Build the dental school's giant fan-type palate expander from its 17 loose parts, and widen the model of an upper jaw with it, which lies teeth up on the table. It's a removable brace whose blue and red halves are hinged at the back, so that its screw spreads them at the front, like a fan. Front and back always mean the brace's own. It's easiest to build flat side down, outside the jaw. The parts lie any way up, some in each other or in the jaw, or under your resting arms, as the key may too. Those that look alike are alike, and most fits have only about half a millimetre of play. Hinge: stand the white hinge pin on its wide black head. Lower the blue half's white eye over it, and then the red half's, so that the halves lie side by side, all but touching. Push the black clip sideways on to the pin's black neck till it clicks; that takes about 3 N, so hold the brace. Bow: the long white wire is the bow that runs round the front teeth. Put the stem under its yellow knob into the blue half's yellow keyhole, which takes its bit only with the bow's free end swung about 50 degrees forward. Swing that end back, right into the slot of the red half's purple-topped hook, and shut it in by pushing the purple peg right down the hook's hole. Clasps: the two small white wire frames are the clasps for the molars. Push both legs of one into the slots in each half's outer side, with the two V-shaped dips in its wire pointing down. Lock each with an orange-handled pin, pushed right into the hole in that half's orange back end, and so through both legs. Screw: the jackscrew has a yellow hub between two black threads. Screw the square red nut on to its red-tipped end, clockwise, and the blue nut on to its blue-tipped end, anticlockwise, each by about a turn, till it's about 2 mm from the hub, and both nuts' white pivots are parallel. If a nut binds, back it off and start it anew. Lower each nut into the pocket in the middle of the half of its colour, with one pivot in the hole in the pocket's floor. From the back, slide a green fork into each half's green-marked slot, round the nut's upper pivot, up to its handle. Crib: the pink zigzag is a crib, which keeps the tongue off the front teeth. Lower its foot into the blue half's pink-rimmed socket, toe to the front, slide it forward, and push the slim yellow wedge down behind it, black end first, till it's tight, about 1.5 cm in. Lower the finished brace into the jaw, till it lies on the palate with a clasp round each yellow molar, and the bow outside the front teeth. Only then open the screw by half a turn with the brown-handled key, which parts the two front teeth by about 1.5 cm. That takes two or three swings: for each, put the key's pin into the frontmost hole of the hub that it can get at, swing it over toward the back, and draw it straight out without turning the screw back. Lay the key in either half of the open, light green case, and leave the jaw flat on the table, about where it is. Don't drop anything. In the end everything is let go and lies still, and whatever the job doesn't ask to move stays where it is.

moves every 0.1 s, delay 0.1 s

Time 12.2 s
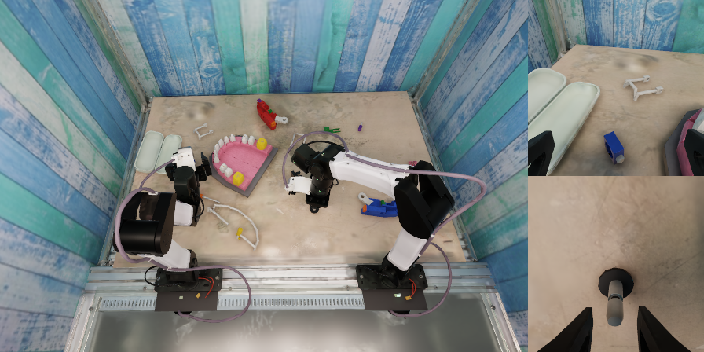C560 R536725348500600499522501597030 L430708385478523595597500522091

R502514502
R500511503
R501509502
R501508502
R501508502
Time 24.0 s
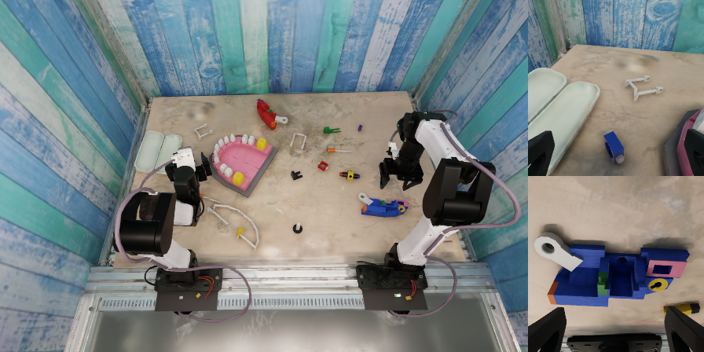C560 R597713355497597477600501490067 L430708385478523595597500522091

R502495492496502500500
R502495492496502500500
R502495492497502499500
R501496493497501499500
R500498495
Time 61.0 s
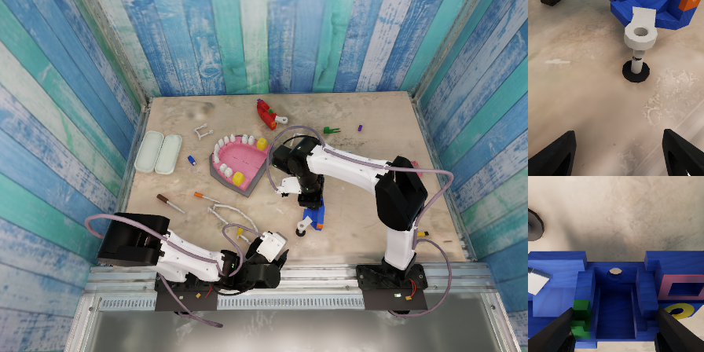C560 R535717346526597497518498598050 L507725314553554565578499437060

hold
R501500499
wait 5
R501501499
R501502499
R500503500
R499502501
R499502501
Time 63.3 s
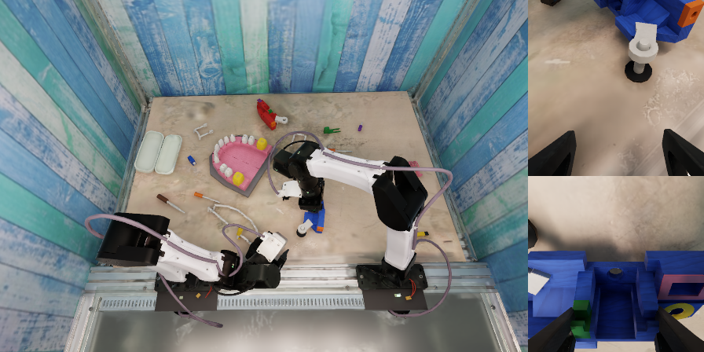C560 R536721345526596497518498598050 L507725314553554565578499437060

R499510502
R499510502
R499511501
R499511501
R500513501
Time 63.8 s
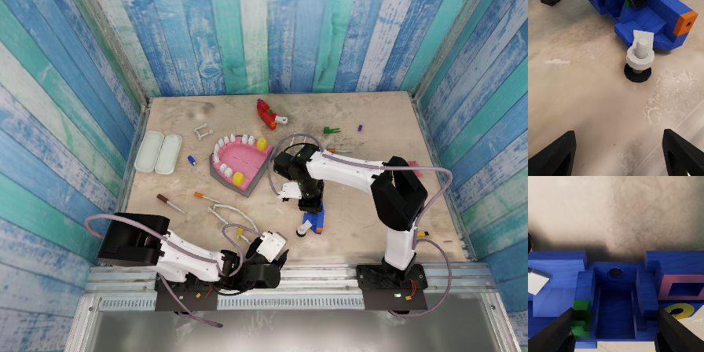C560 R536724345525597498518498598050 L507725314553554565578499437060

R500514501
R500514501
R500511501
R500509501
R500509500
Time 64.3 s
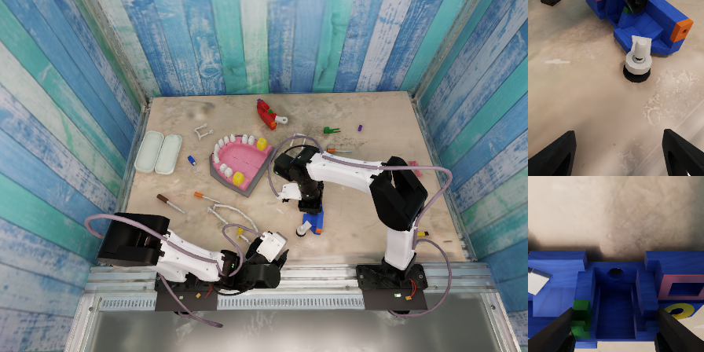C560 R536725345524597498518497598050 L507725314553554565578499437060

R501509500
R501509500
R501508500
R501505500
R501502500
hold
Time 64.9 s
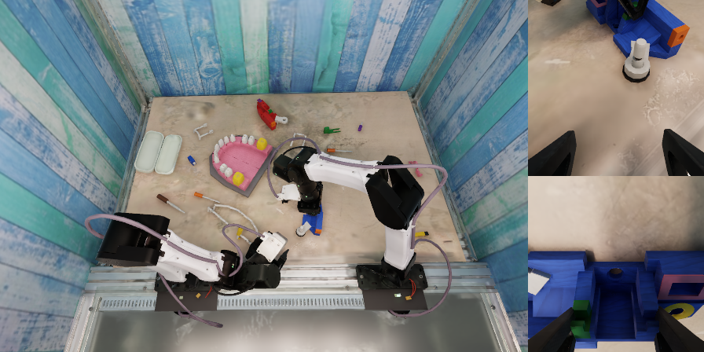C560 R536727345526597497518498598050 L507725314553554565578499437060

hold
R501501500500500499514
R501501500500500499512
R501501500500500499511
hold
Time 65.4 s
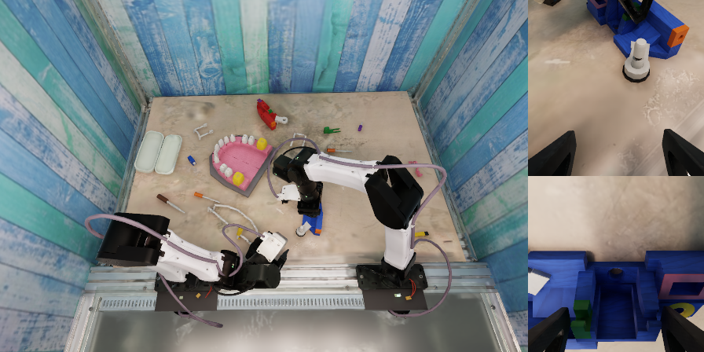C560 R536728345526596497518498598061 L507725314553554565578499437060

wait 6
R500491498499501500500
R500483496498501499500
R498477496
R497472496
R499465496498502499500
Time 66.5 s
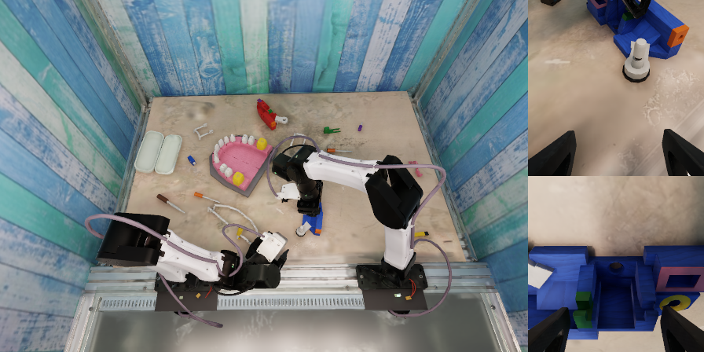C560 R535724346526596497518498598061 L507725314553554565578499437060

R503459497498504499500
R513455501500511502500 L500496505499503507526
R524455503502518504500 L501491510498506513526
R524464500501516504500 L501491508498506513514
R525465501503516505500 L507485514497507511500
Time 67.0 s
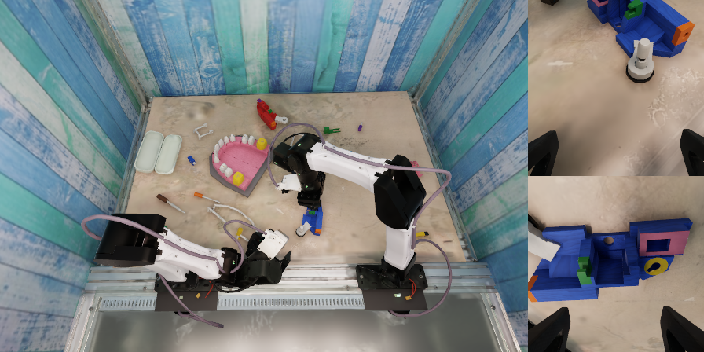C560 R539713348525597495531497595061 L508722317551559563576503435085

R523469500503515506500 L508485519496508512500
R524472500503516506500 L511481527495507512500
R528473499503518506500 L514480529495508510500
R529475496502517505500 L515485530494509509500
R528477495502517505500 L513493532494509510500
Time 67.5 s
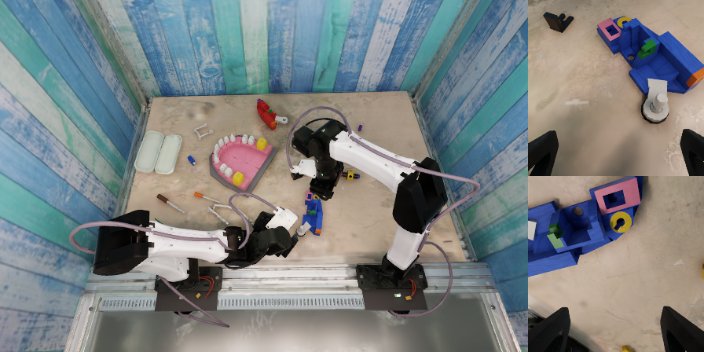C560 R546706351519598496547494588061 L512714330547565560575507435085

R520481494501513504500 L509500520495509509500
R521482494501513504500 L509500521495510507500
R522482494502514504500 L509499525494509506500
R527480494502516505500 L510497537494507506500
R521482493502512504500 L510496524495507504500
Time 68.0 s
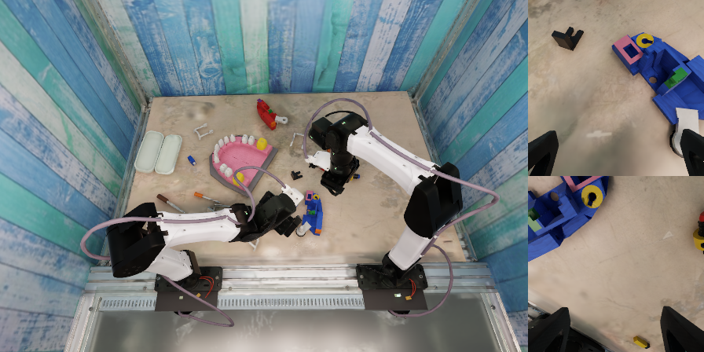C560 R555701352515599496562494578061 L514714344542572555572510432085

R520483493502512504500 L508497522495508503500
R520484492502513504500 L506499525494508504500
R525483493503516505500 L505498537494507504500
R520485493503512504500 L505498527495506502500
R519484492503512505500 L504498523495507501500
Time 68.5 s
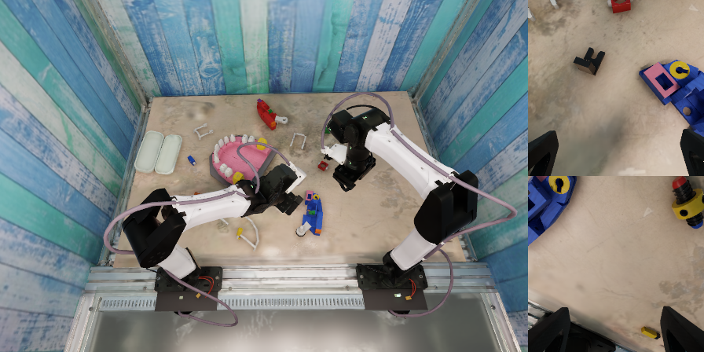C560 R563697353512599497574493567061 L514712359540576551571510430085

R520486492503513505500 L503499525495508501500
R525485492504516505500 L503498536494508501500
R518487492503512504500 L502498527495506501500
R517487492504512504500 L502498525495507500500
R518488493504513505500 L501500525495508500500
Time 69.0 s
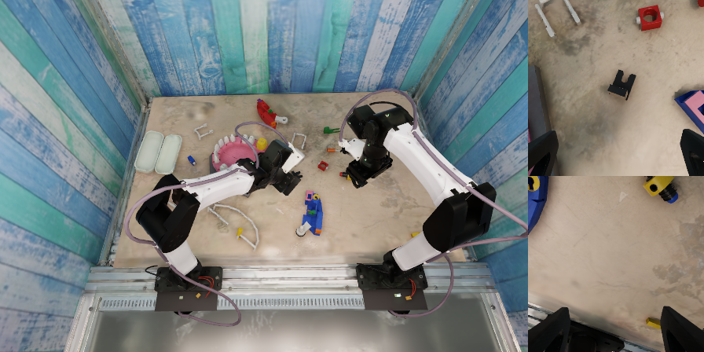C560 R570694353509600500583493555061 L513712371540578547568509428085

R523487494505516505500 L501499534494508499500
R524486494507517505500 L495499540495507499500
R522487493507516505500 L495499538495508498500
R522489492507516505500 L496499535495509498500
R522489494507516505500 L495500535495509497500
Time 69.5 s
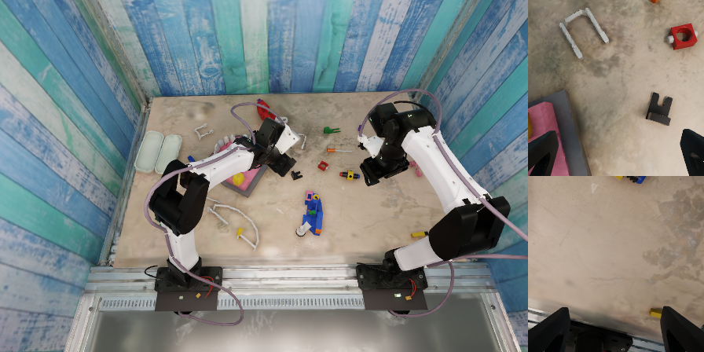C560 R580692351506600503593494536061 L510710388542580544566507425085

R521490494508516505500 L493500535495509497500
R520490495508516505500 L492500534495508496500
R513492497507511504500 L496501520496508497500
R512492499508511504500 L495503519496508496500
R514493499509512504500 L493504522496508496500
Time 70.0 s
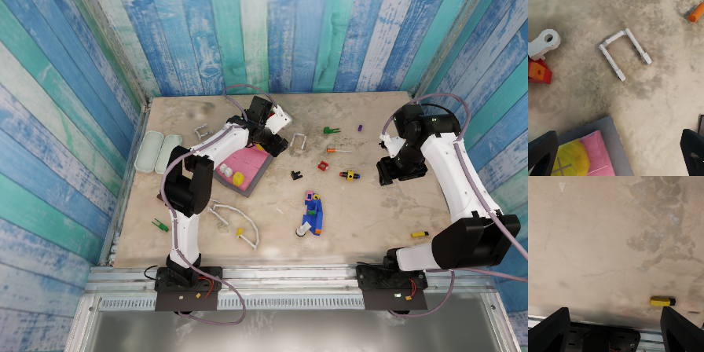C560 R588690349504600505598495519061 L506710403545579541563505423085

R519493498510515504500 L490503532497507495500
R513492501510512503500 L491504524497506496500
R512492502510512503500 L490506522497506495500
R514493502511512503500 L491508522498507494500
R519494501512515503500 L489509530499507493500
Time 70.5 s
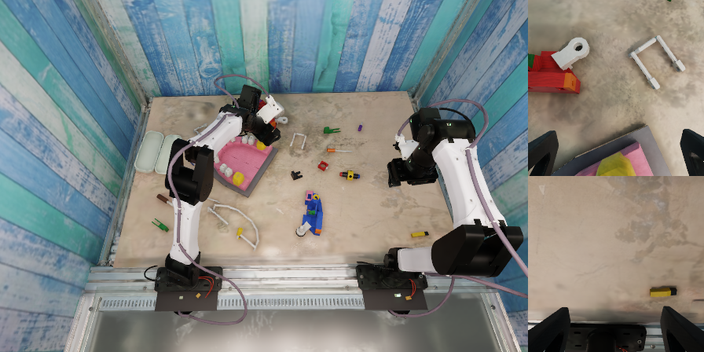C560 R596690346503600507600497500061 L500710417549577541561503421085

R513493503511511502500 L489509522498506495500
R512492504511511501500 L487510521498505495500
R512493504511510501500 L490509518498506495500
R514494503511511501500 L492509519499506494500
R512493503511510501500 L490511517499505494500
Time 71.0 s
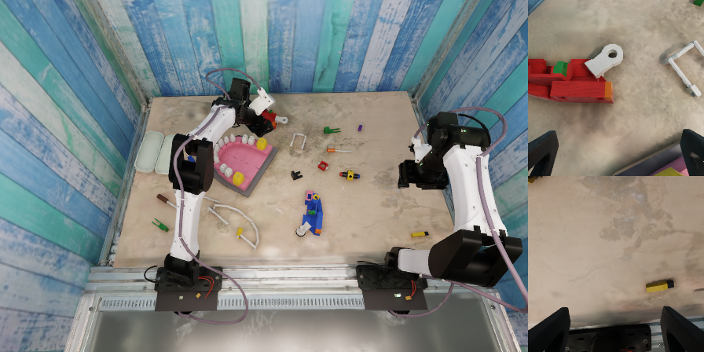C560 R601690344504599510599498487061 L494712428552574542560504420085

R509492505511508501500 L491511511498504495500
R507493506510506501500 L494509509498504495500
R506494506510505500500 L497506508498504495500
R505494505509505500500 L498505506498504496500
R505493505509504500500 L497506504498503496500
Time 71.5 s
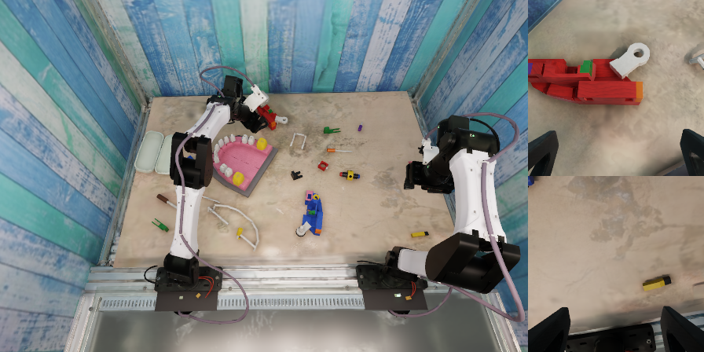C560 R604690343504599512598499479061 L490714433553573543560504420085

R506493506509504500500 L496507503498503496500
R505493506509504500500 L496508503497503496500
R505493505509504499500 L496508505498503496500
R504493506509503499500 L498508504498503496500
R503493506509502499500 L499507500497503496500
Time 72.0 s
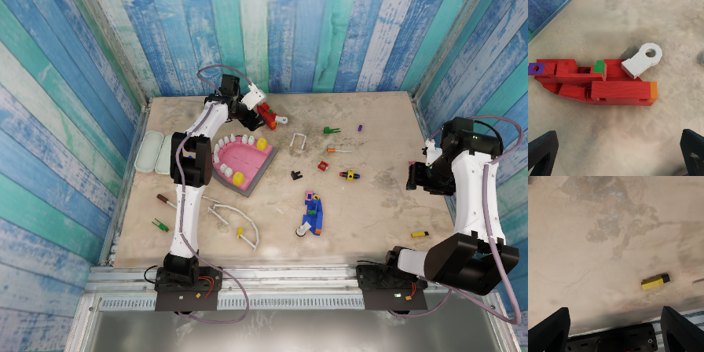C560 R605690342504599512597499476061 L488715435553572544560504420085

R503493507509502499500 L501505499497504496500
R502493507509502499500 L502504498498504496500
R502493507509501499500 L502505498497503496500
R502493508508501499500 L501506497497503497500
R502493507507501500500 L501506498497502497500
